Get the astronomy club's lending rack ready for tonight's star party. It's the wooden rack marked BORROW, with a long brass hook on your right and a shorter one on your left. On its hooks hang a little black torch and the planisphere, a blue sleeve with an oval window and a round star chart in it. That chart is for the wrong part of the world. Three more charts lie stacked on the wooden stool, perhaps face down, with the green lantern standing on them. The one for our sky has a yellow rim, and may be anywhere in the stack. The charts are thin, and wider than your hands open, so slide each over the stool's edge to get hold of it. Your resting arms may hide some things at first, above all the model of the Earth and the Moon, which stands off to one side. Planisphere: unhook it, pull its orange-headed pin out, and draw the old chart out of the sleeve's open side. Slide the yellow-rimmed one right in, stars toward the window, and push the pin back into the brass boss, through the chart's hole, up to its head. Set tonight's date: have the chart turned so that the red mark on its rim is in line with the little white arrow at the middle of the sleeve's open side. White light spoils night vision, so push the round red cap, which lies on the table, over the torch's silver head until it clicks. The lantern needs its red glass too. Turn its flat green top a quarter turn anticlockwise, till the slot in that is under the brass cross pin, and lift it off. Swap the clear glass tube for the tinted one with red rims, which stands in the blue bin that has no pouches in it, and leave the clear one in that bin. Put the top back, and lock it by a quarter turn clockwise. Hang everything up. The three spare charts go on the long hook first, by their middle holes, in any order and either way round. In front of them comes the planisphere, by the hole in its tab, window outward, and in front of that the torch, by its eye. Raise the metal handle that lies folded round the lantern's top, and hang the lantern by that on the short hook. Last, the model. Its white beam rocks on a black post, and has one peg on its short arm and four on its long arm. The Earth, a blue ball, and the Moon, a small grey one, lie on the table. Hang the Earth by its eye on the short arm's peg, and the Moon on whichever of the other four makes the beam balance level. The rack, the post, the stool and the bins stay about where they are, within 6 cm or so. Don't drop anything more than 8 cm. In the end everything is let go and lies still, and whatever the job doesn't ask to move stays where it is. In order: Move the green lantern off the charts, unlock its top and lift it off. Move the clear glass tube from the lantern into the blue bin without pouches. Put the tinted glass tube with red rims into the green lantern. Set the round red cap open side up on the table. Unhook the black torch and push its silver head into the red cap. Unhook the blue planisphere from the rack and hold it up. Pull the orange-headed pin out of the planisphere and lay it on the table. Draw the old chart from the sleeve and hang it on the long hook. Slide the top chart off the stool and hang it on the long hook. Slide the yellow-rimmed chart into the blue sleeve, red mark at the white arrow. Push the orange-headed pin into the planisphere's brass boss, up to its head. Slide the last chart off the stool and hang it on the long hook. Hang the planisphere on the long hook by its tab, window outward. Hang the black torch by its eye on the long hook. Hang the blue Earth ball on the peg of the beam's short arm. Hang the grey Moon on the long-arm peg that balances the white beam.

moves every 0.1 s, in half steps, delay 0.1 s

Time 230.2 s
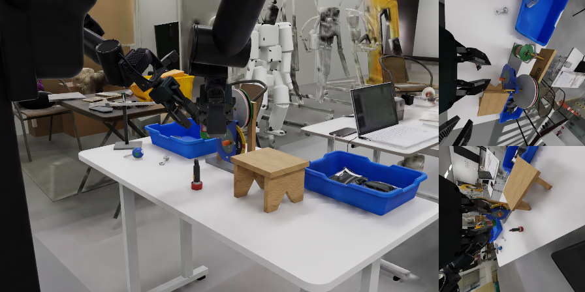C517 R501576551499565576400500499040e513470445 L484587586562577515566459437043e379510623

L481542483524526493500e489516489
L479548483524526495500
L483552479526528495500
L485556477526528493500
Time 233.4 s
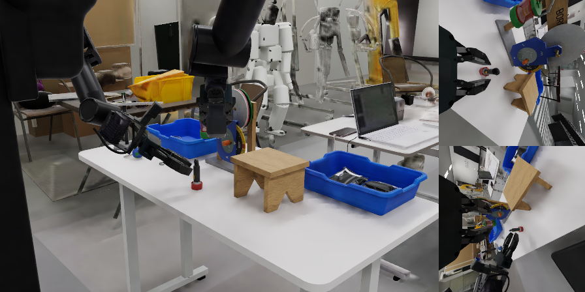C517 R501576551499565576400500499040e513470445 L480620574581557510512500401043e383523607

L520512507
L516510505
L514508505
L512508505
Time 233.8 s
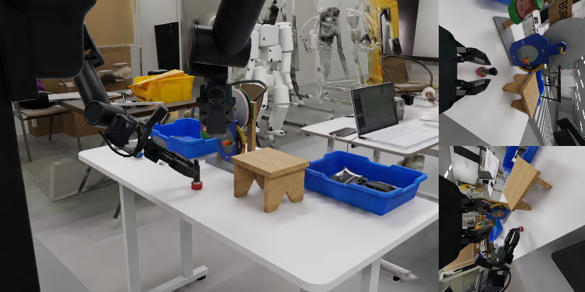C517 R501576551499565576400500499040e513470445 L484622575581557510512500401043e386525605

L514508503
L514508503
L510504502498500500460
L504500504498500502460
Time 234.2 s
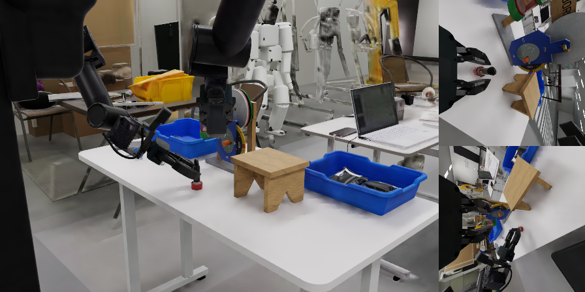C517 R501576551499565576400500499040e513470445 L486624575581557510512500401038e387525603

L502498506500498500467
L502498508502498500479
L502498508502498500479
L502498504500500500479
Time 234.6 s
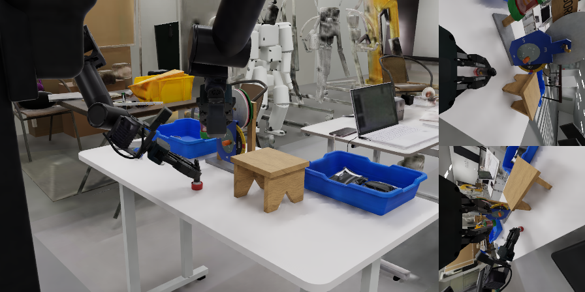C517 R501576551499565576400500499040e513470445 L486624575581558510512500401021e387525603

L502498504
L502498504
hold
hold
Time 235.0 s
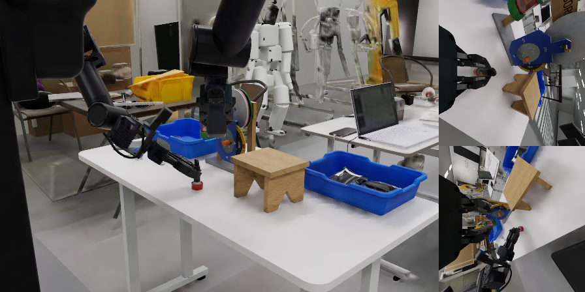C517 R501576551499565576400500499040e513470445 L486624575581558510512500401021e387525604

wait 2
L500470502
L500440502
L514414505500494498490
L520406507500488498490
L530396509498484498490
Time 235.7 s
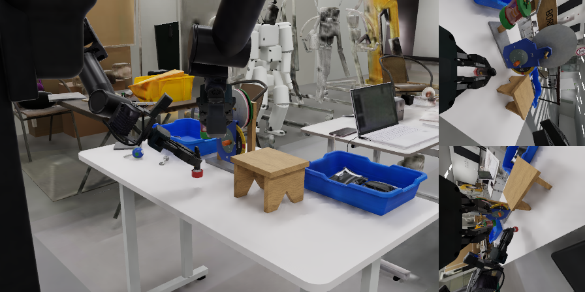C517 R501576551499565576400500499040e513470445 L487612577580558514516501401021e386520611

L535390518498480498490
L537392518498480498490e501480520
L535400514498482498490e501488512
L527440515498488498490
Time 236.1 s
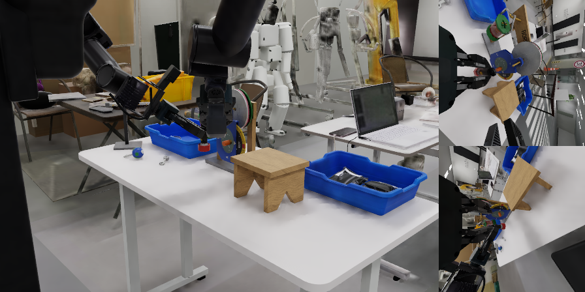C517 R501576551499565576400500499040e513470445 L493591581577558525530501405021e387514617

L524476509
L515496511
L516496509
L514496507
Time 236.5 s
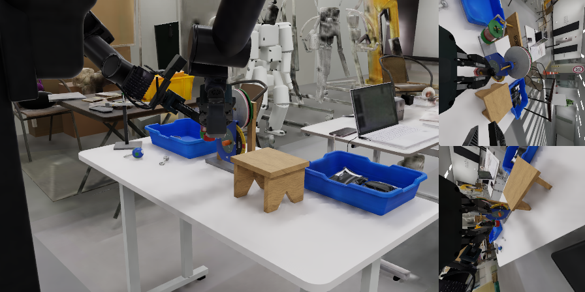C517 R501576551499565576400500499040e513470445 L497586584577558527533500406021e388513618

L514496507
L514496505500498500490
L512498503
L508498498
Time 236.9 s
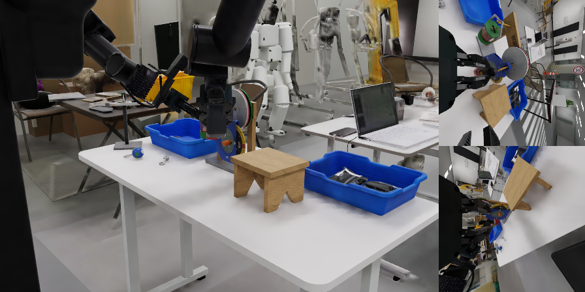C517 R501576551499565576400500499040e513470445 L499585585577558528534500406021e389513618

hold
hold
hold
hold
hold
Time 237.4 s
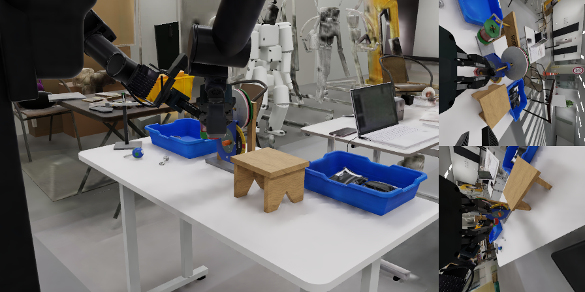C517 R501576551499565576400500499040e513470445 L499585585577558528534500406021e390513618

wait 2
L508502506
L515502513500502500490
L519500519
L517500517
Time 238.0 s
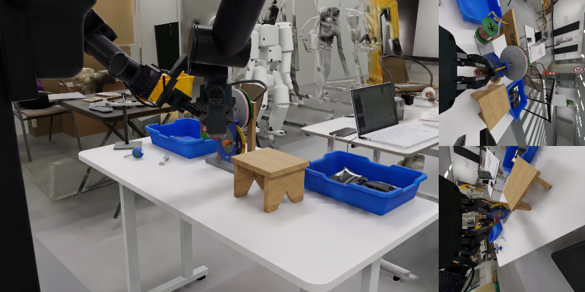C517 R501576551499565576400500499040e513470445 L501586587577558527533500406021e391512618

L511500511
L510502506
L510504508
L509504510
